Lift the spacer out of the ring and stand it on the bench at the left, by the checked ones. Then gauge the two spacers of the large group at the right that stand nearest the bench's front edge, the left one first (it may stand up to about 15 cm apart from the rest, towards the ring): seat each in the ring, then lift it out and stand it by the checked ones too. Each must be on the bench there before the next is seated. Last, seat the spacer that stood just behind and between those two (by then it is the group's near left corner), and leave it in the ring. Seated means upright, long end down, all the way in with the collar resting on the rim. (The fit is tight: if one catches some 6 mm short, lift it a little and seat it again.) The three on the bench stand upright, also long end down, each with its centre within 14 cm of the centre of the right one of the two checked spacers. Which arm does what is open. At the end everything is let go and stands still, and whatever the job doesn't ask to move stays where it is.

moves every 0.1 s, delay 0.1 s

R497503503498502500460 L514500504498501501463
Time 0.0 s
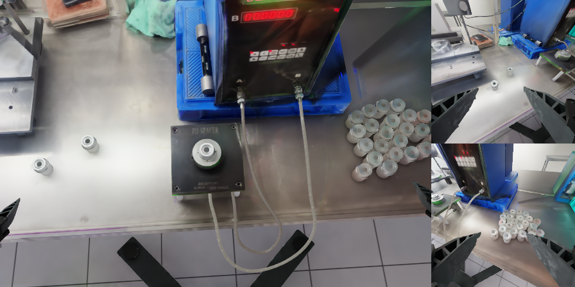C569 R598674303466559573592503540082e614637178 L401675294528560575594499466083e394648171

R493506505496504499460 L529501507496502502463
R488507506495504499473 L539500509496503502477
R488506507496504499492 L539500509497503502495
R488506507496503499500 L539500509497503502500
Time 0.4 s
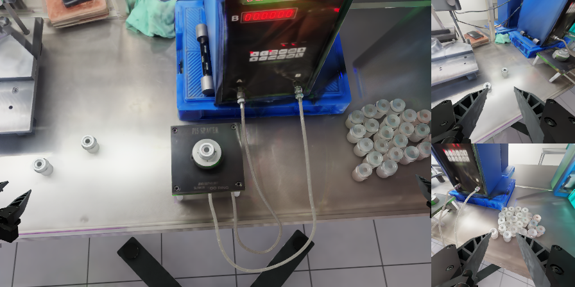C569 R597677304472564572594504534043e615637180 L411676297527564571594499465046e392647175

R491504504 L525500505498503502500e491485512
R492504505498501499500 L525500505498503502500e490481514
R492506506497503499500 L529503507496502502500
R488506507496503499500e506492512 L538502508496503502500
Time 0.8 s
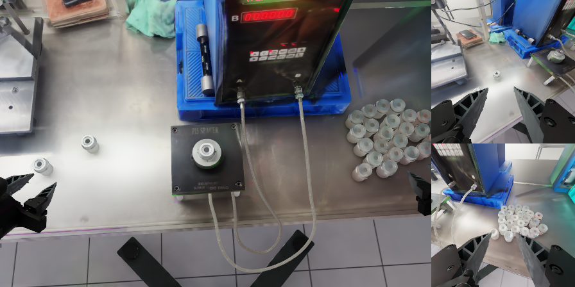C569 R594679306476567570596504529043e617637183 L422676300528567568593499463046e388643181

R491504505497502500500e505490509 L528501506497502502500
R491506504497502499500 L528500505497503502500e492482524
R491508505496503499500 L532501507497503502500e491477531
R488508505496503499500 L538502508497503503500
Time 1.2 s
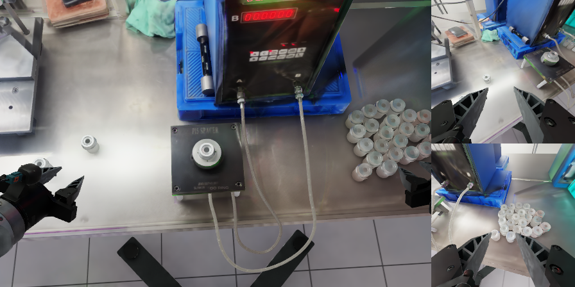C569 R591681309480571568597505524043e619635188 L434676304528571565592499461046e384638191

R491505505498502499500 L527501505498502502500
R491506504497501499500 L528501505497503502500
R491507505496503499500e505491515 L532501507497502502500
R490508506496503499500e505491518 L537501509497503503500
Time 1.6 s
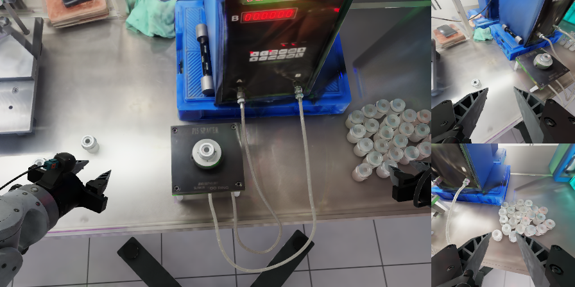C569 R588684310484574565598504519043e620634193 L446676307528574561591499459046e382630204

R491508504497501499500 L526502506497503502500
R492508504497502499500 L526502506497503502500
R493509504496504499500 L531502508497502502500
R491511505496503499500 L537501508497503503500
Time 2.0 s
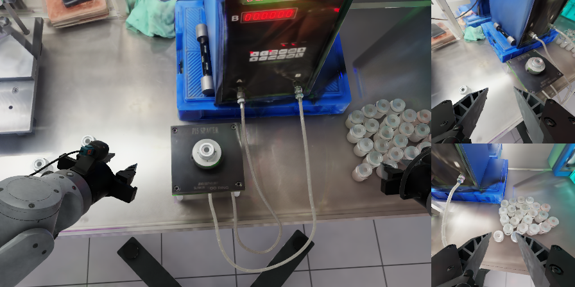C569 R586687312489577562599504513043e621632198 L458677310528577557590499457046e383622219

R492508504 L526500506498502503500
R494509503497502500500 L526500507498502502500
R496511503496504500500 L532501508497502502500
R494512504496504499500 L537501509497502503500
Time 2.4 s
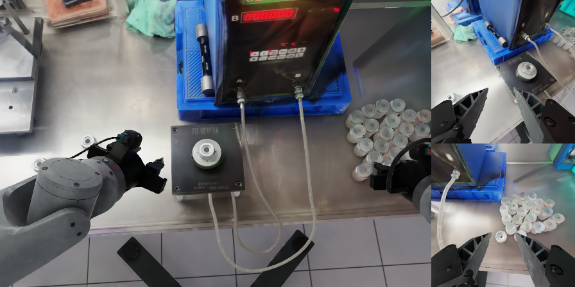C569 R583690314492580559600504509043e622631204 L470677313527581553589500455046e389615234

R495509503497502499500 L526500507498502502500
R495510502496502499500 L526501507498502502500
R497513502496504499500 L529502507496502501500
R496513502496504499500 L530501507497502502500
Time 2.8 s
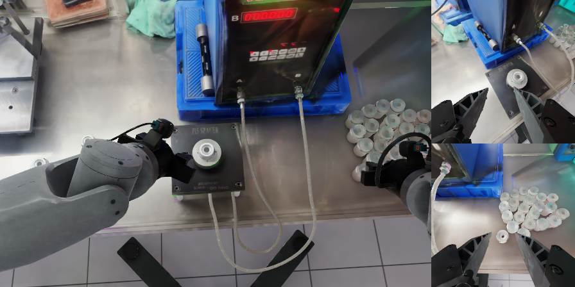C569 R582694315496583556600503504043e622630210 L481677316526583549588500453046e397609246

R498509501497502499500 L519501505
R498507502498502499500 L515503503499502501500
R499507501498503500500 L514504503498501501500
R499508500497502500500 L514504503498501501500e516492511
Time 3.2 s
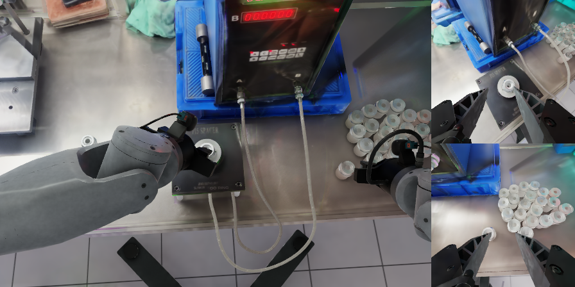C569 R581698315499585553600502499043e622630215 L489678318525585546588500452046e404607254

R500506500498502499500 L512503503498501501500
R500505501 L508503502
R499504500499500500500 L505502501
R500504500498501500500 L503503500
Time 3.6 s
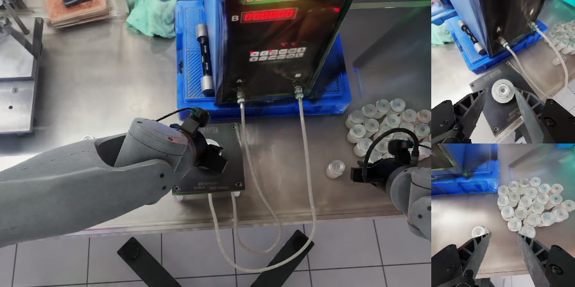C569 R581699315501586551600501497043e622630217 L493679319525586544587500451046e409605257

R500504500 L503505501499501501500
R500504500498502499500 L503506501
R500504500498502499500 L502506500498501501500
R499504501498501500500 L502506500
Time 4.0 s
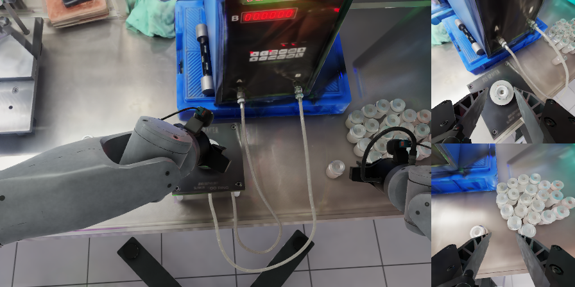C569 R581701315502587549600500495043e622630219 L494681320524587543587500450046e410605258

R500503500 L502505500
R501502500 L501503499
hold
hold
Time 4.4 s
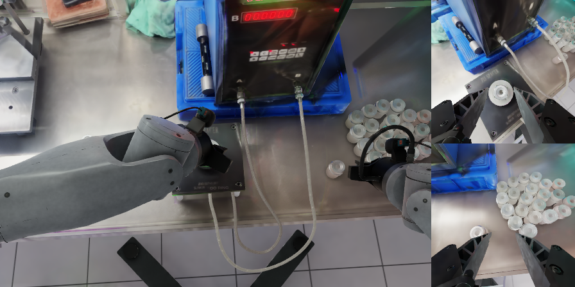C569 R581701315502588547600500494043e622629220 L495682320524588542586500450046e411605259

hold
R495501500500496500500 L499507498
R489502501500492500500 L497513497
R481503502500488500500 L497516496
R476503503500486500500 L498514498
R476503503500486500500 L499510499
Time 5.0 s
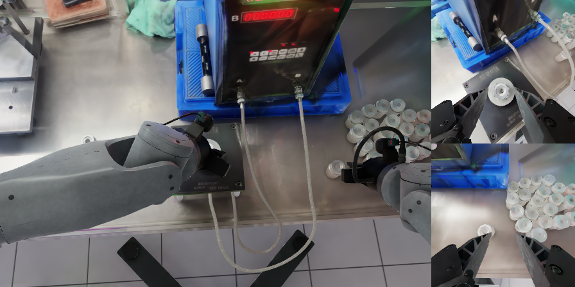C569 R575702316496588548600500507043e621629222 L494686319524588542586500450046e411607260

R479502503499487499500 L500507499
R488502501499492499500 L500504499e503495500
R491501502500494500500 L500502499e503493500
R492501501500493500500
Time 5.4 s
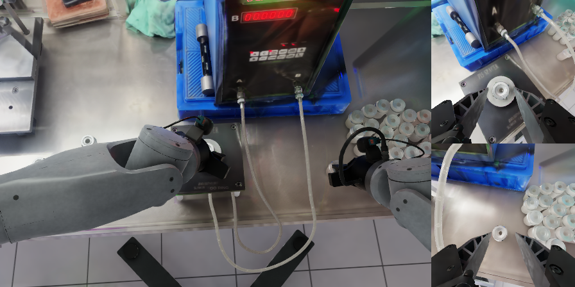C569 R568703317489588546597500523043e621629225 L494689319524588541587500450046e411607260

R495505501500495500500
R499508500
R500506499
R500505500
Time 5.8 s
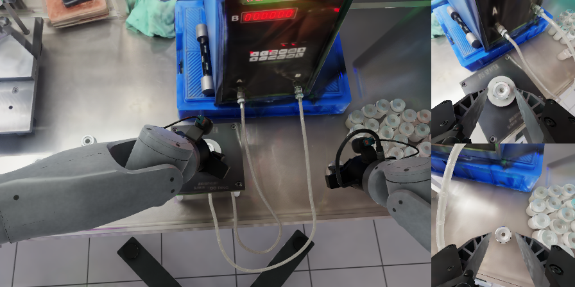C569 R566705317487588545596500528043e621629226 L494689319524588542586500450046e412606260

R500505501
R500506500
R500506500
R500504500
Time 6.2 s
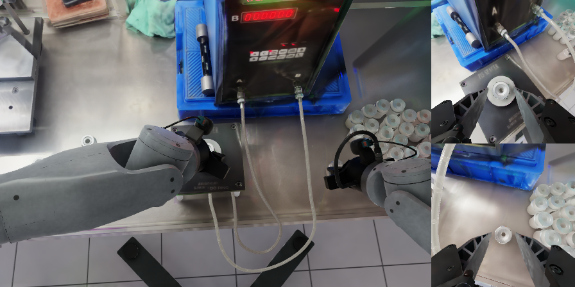C569 R566707317487588545596500528043e620629226 L494689319524588541586500450046e412606260

R500504500
R500504500
R500504500
hold
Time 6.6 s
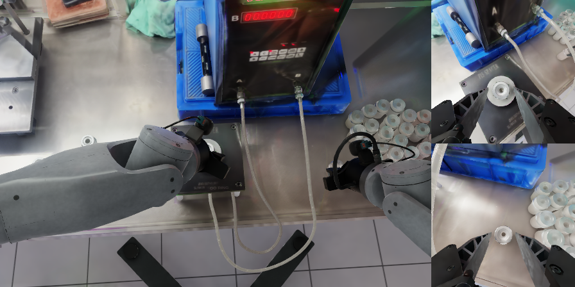C569 R566708317487588545596500528043e620630227 L494689319524588541586500450046e412606260

R500500500500500500473 L500500500500500500470
R500500500500500500473 L500500500500500500470
R500500500500500500485 L500500500500500500482
R500500500500500500487 L500500500500500500487
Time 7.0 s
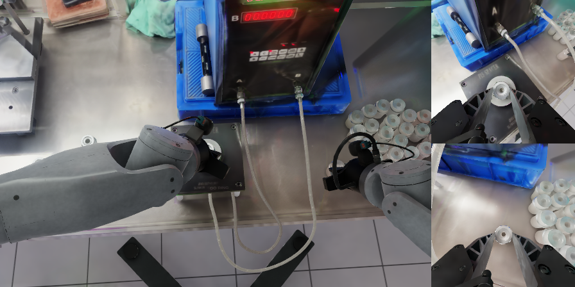C569 R566708317487588545596500528030e620630227 L494689319524588542586500450029e412606260

R500500500500500500487 L500500500500500500487
R500500500500500500487 L500500500500500500487
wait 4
R500492500 L501495501
R500485500 L502489503
R500472502 L502484503
R500464503 L502481502
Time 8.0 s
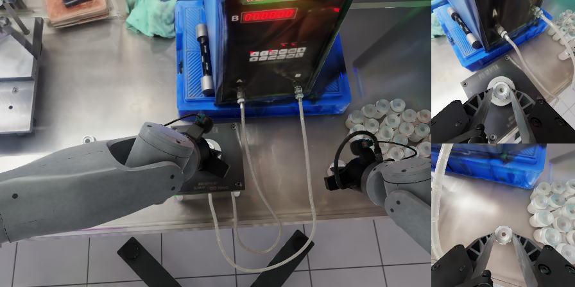C569 R566705316487589544596500528030e620629226 L494687319524588541587500450030e412605260

R499459504502499500490 L501481502
R499458503502497500490 L501482502
R499462503502497500490 L501485502
R496462504502497500490 L497486504
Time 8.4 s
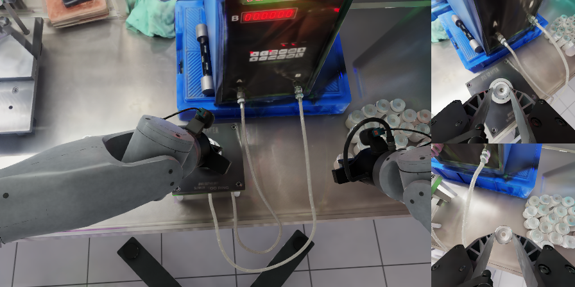C569 R566691316486589544595500530030e621628224 L494681319524588541586500450030e412603258

R491462503502497500490 L492486506
R490463504502497500490 L492486507
R482468503502496500490 L485490509501498500490
R475471505502496500490 L477494512
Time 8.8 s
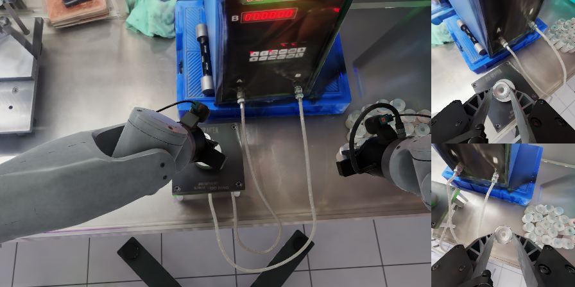C569 R563678316484589543594501534030e620626226 L492677320524588541586500450030e410602256

R474476504501496500490 L475496513501497500490
R471484503501496500490 L471498514500496499490
R469489504501497499490 L467500515500497499490
R465492503501496499490 L463501517500496500490
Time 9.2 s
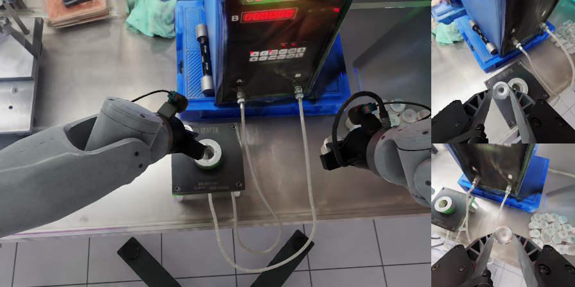C569 R552671317482588543593501538030e618622232 L482676324523588542588500452030e405603253

R476495502501496500490 L476501511e493498492
R477498501501497500490e492486513 L476501511500497500490e494497492
R472499502501498500490e489483518 L470499515
R466498502501496499490 L463500517501496500490
